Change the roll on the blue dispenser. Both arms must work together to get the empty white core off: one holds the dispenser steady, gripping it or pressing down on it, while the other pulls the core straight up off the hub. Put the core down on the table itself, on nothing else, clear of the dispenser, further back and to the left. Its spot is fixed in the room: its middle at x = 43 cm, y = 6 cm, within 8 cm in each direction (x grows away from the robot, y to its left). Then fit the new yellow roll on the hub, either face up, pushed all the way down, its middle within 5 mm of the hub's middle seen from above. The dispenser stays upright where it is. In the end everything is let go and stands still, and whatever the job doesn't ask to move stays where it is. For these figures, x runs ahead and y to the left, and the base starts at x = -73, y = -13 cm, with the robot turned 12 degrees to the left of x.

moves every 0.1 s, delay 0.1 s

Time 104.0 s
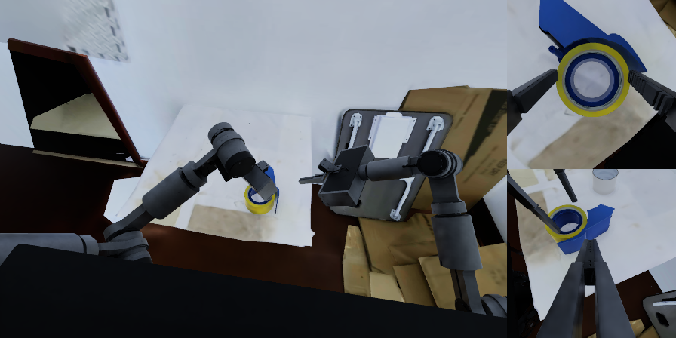C551 R532638349438570536550500586000e599619264 L505653351527594522565500424077e435611295 E508552

L500506500
L499505500
L500503500
hold
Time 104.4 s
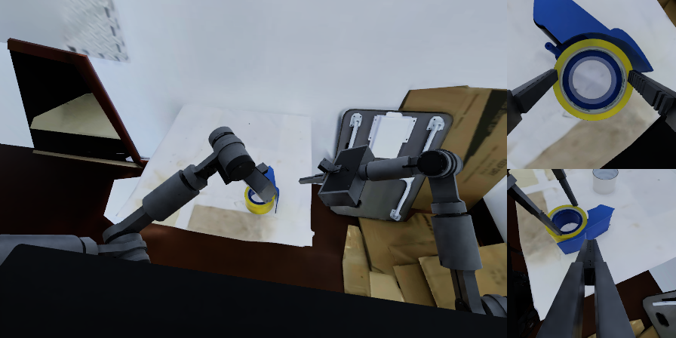C551 R532638349438570536550500586000e599619264 L505655351527594522565499424077e435611294 E508552

hold
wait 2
R500499500501500500518 L500492500
R500499500501500500518 L500485500
R500500500500500500531 L497478499
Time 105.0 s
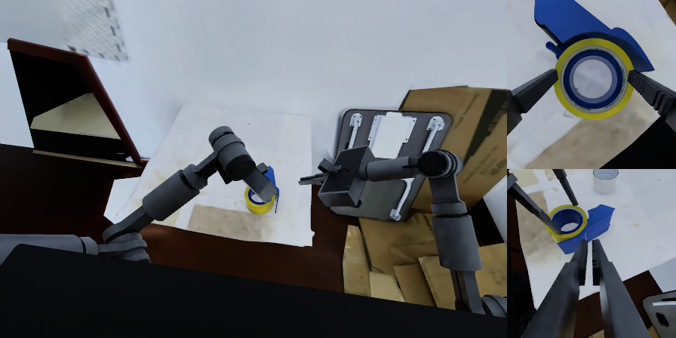C551 R532638349438570536550500586011e599619264 L504654351526594522565500424077e435611295 E508552

R500500500500500500520 L494474498
R500499500500500500529 L482475494500500500507
R500500500500500500519 L471477490500500500507
R500500500500500500528 L466482488499500501508
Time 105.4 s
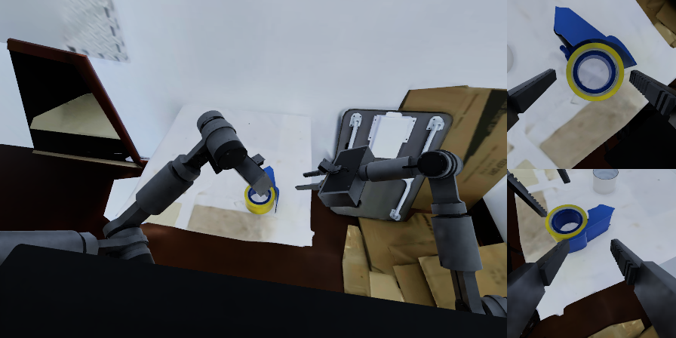C551 R532638349438570536550500586050e599619264 L500643349527594523564500424083e435610296 E508552

R500500500500500500519 L466485487499500501505
R500500500500500500529 L474489490500500500505
R500500500500500500519 L482492493
R500500500500500500510 L491496497
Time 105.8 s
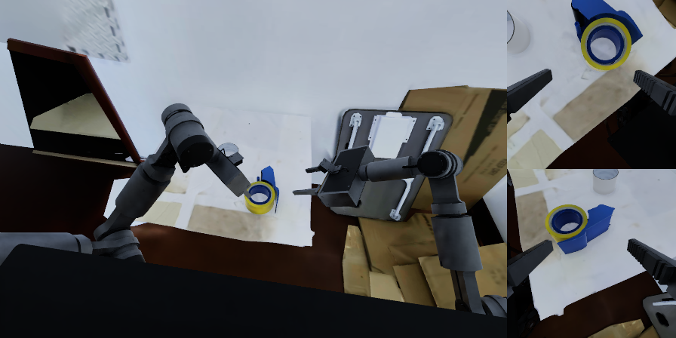C551 R532638349438570536550500586086e599619264 L487637345526594522565500424091e430612296 E508552

L498499499
hold
hold
hold
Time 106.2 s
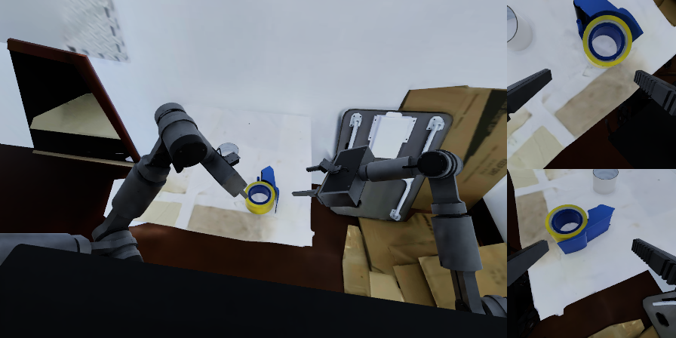C551 R532638349438570536550500586091e599619264 L486636344526594522565500424091e429613296 E508552

hold
hold
hold
hold
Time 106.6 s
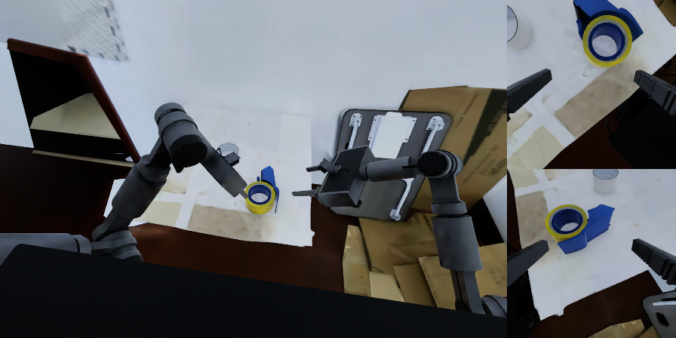C551 R532638349438570536550500586091e599619264 L486636344526594522565500424091e429613296 E508552

hold
hold
hold
hold
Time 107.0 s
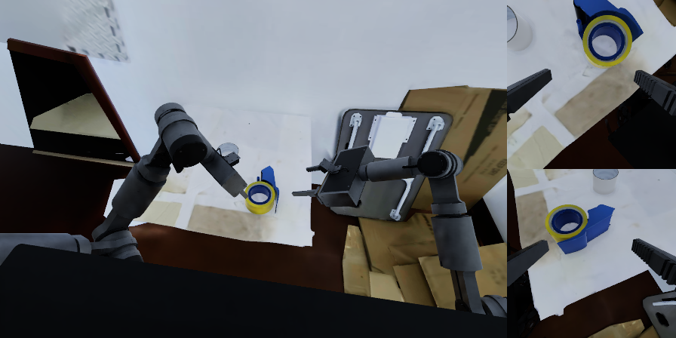C551 R532638349438570536550500586091e599619264 L486636344526594522565500424091e429613296 E508552

hold
hold
hold
hold
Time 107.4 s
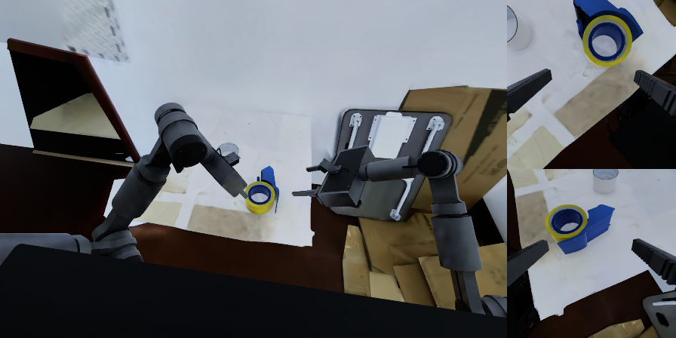C551 R532638349438570536550500586091e599619264 L486636344526594522565500424091e429613296 E508552

done
